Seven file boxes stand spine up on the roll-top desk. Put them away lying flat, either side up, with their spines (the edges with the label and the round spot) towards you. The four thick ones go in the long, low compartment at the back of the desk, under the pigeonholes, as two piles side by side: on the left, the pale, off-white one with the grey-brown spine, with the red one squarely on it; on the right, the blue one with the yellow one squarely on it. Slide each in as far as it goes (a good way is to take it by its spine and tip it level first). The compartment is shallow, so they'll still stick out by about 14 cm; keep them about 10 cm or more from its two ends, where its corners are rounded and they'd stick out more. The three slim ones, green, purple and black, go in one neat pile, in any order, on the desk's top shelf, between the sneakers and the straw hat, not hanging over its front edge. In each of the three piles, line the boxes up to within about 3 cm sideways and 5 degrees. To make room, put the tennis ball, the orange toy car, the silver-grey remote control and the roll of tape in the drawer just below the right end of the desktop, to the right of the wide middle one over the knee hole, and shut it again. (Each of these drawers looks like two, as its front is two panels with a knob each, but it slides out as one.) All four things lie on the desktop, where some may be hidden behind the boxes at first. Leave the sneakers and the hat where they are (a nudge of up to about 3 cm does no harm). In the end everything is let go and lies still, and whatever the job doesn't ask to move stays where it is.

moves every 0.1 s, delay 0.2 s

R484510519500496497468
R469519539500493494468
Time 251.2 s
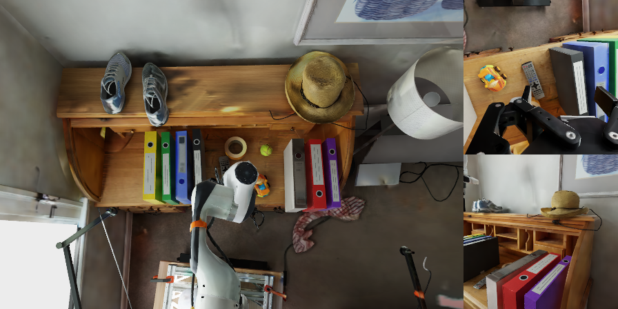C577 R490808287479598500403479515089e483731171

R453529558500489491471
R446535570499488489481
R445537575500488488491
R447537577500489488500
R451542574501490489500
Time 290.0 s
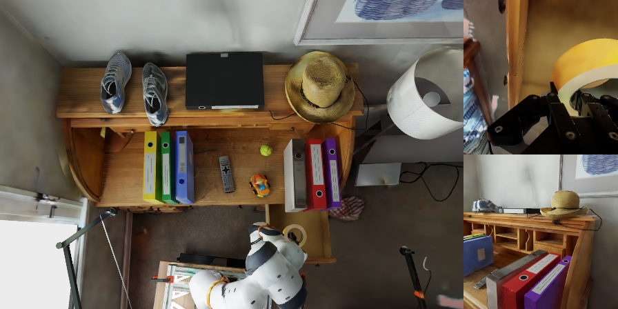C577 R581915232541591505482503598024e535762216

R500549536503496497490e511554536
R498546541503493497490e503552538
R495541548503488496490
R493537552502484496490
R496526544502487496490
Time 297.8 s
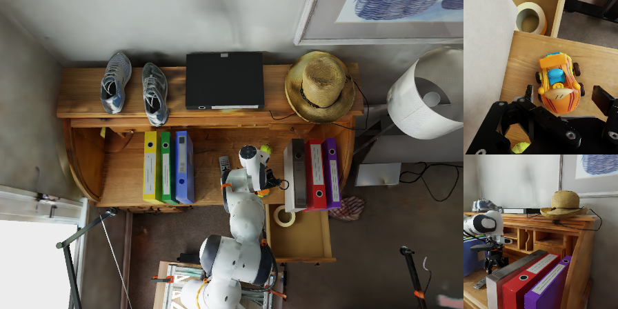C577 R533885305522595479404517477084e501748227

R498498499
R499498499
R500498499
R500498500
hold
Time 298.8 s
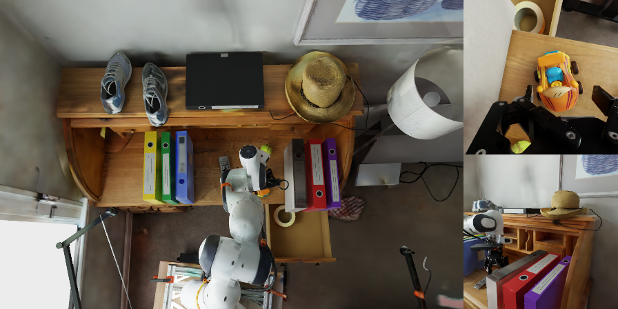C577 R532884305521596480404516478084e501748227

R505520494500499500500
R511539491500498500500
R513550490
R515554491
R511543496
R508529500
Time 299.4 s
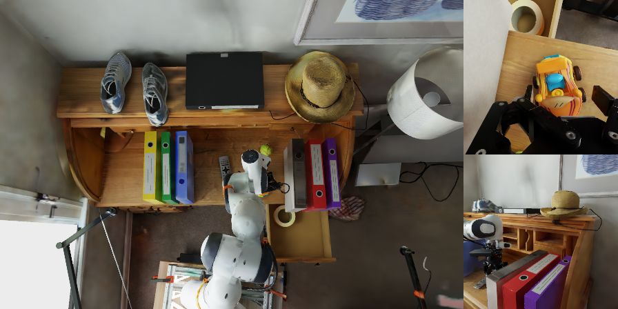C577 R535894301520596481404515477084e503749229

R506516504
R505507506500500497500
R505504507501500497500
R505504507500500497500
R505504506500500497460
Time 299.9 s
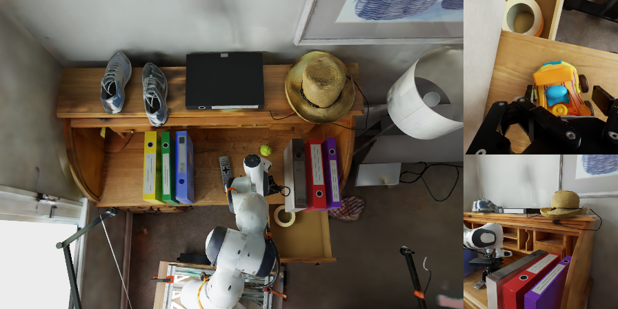C577 R535900300519596480404514476084e505753232

R504504505500501497460
R503505504500501498460
R501504503500501499460
R500504502500501500460
R500504500499501500460
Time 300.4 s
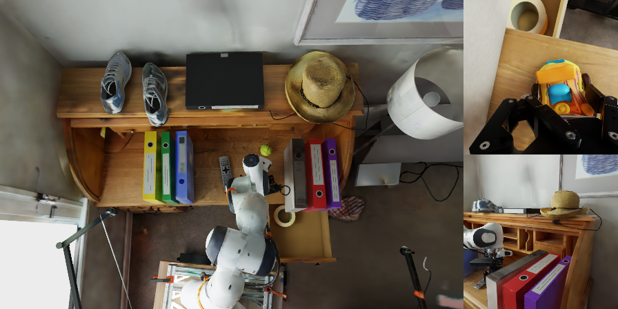C577 R537900301522596481404517476069e505753233

R501504499499500500460
R501504499
R501504498
R500504498
R500504498
R495480498500502500490
R489456498
R485447467503508502490
R482441434505514504490
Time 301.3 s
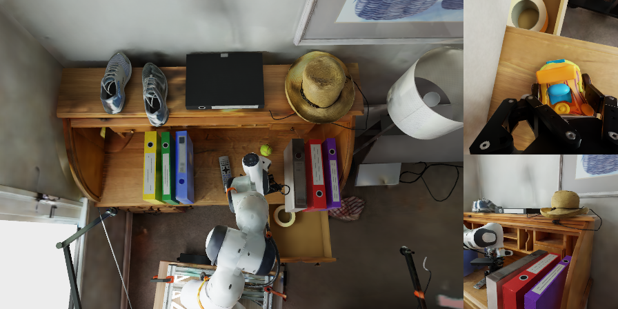C577 R536898303522596482404518477068e504750228

R488455399505514506490
R494470376505512507490
R501486368506508507490
R505495368506505508490
R513501374506504508490
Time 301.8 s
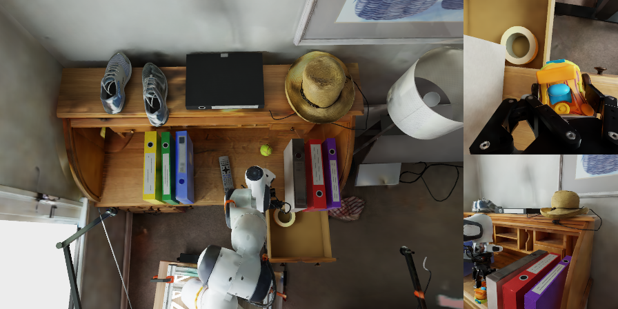C577 R536889276515597482401514492068e500740214

R519505381507505508490
R539510401510507505490
R557515420512509503490
R571527450513508499490
R579540473513507497490
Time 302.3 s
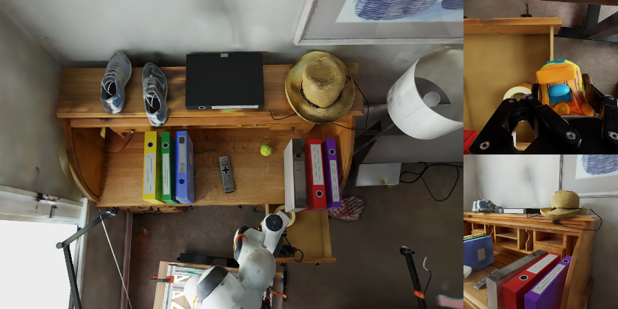C577 R549894235506599487400506502068e503736201

R561558492507503497490
R544572501502499499490
R528580506497496500490
R522581508495494499490e549569566
R519577507494495498490
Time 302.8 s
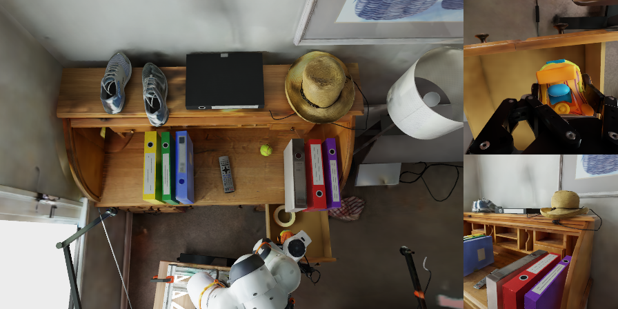C577 R569911228508600495401508509068e521748209

R517573506495496498490
R515556504497497498490
R514540501499499497490
R513522500
R512508500500501497490
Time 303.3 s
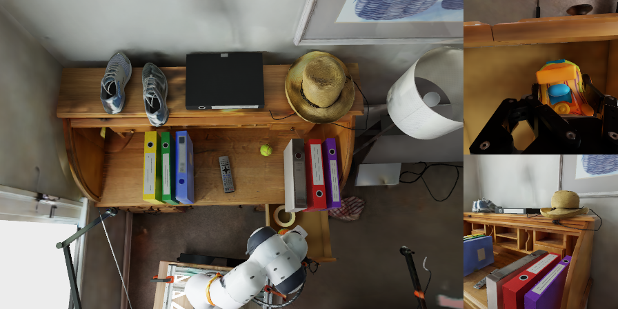C577 R571938230507599489400507503068e534769226

R510499501501501497490
R509497500
R508497499
R507497499
R507497499
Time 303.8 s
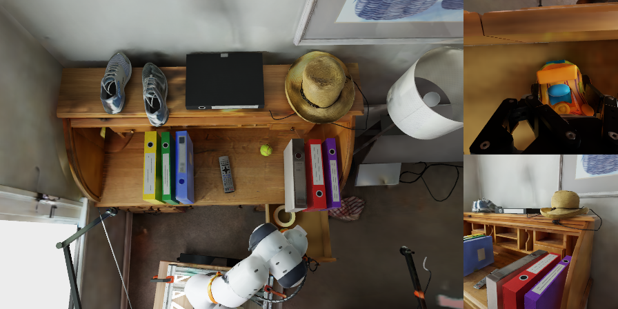C577 R573941230508599489400508502068e536774229

R506497499
R503496499
R502496499
R500496499
R499497500
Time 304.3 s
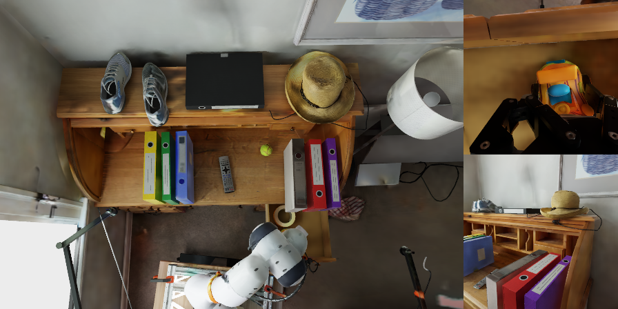C577 R575941230510599489401510505068e536775229

R498497500
R498497500
R498497500
R498497500
R498497499
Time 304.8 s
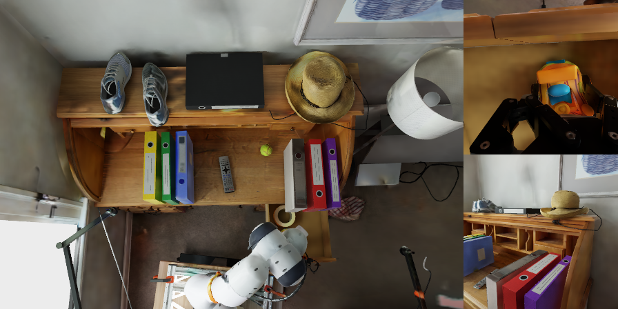C577 R575941230510599489401510503068e536775229

R498497499
R498497500
R498497500
R499498500
hold
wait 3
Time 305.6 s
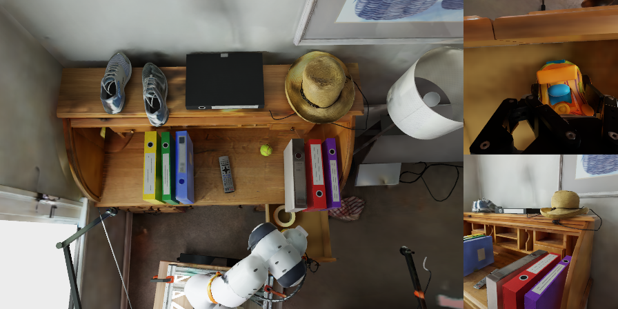C577 R574940230510599489401510504068e536774229

R500501500500500500514
R500501500500500500514
R500501500500500500514
R500501500500500500508
hold
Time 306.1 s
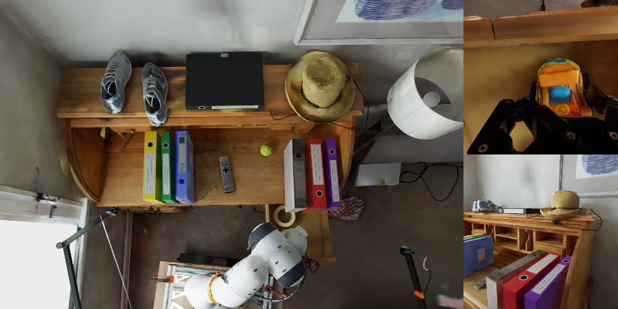C577 R574940230510599489401510504082e536774229

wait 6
R497479502
R494457504
R489428500
R484406494
R472394493500500502500
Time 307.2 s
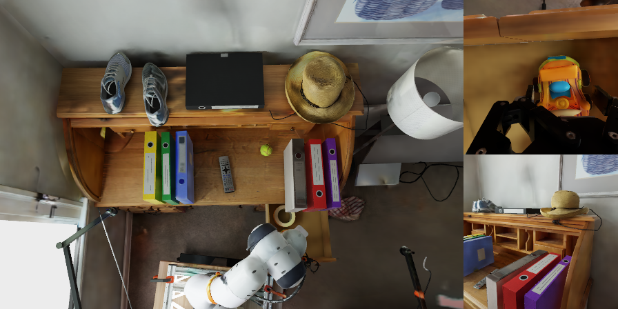C577 R575931232511599491401512504082e529764224

R462389495501499502500
R441404512505496502488
R425420529508494502488
R415442548508492503491
R414458559506493503500
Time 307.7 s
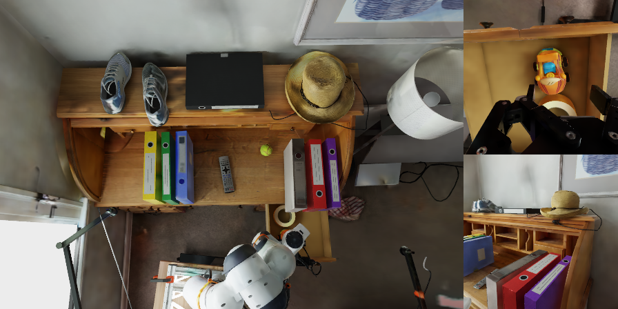C577 R564900236511599495401511501070e511742210

R420471569503494504500
R427480575500495504500
R432486579498496504500
R436490582497496503500
R437492584497497503500
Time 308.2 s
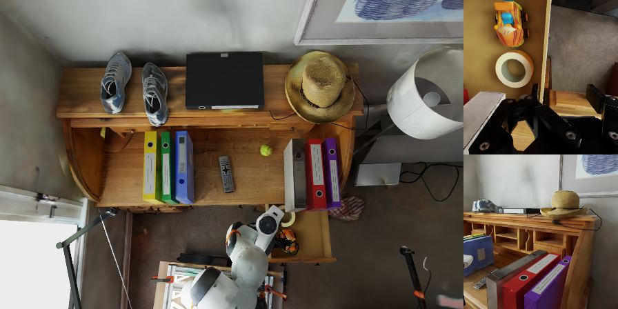C577 R533889261507600503401507489070e494734201

R437496584496498504500
R435500584496498504500
R434502584496498504500
R435509586496499504500
R436515587496500504500
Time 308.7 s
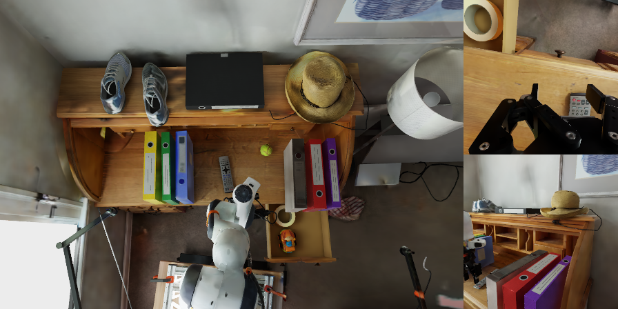C577 R507884290503600504402503481070e489737210

R455531578496501503500
R472546570496502502500
R490543548496503501500
R500533530496503500500
R505518518497503499500
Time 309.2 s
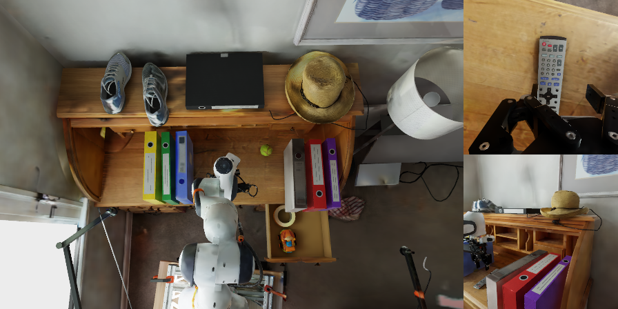C577 R489891315499600503403499478070e488745226

R505507512498503498500
R506501509498503498500
R506500507498503498500
R505501505498502498500
R504503503
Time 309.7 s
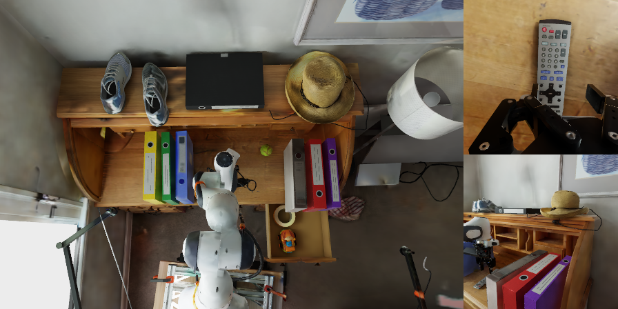C577 R489895318498600501402498479070e489750233

R502504501
R501503500
hold
hold
R499498499
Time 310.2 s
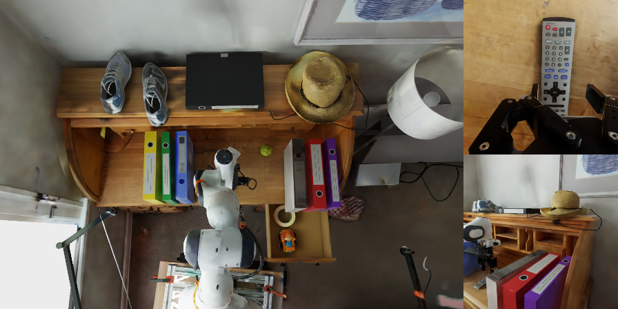C577 R490896319499600500402499481070e489751235

R499498499
R499498499
R499498499
R500498499
R500498499
R500498499
R500498499
R502513501
R503527504500498500500
R503536504
R501542506
R500535508
R499526509
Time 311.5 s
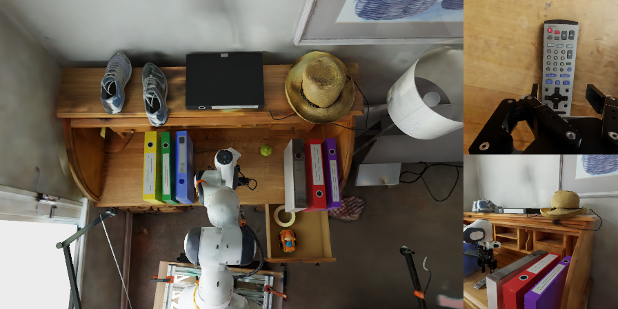C577 R490902318500600498402499480070e490753237

R500516510503499500500
R500509510503499500500
R500506509503500500500
R500506508
R500506507503500500460
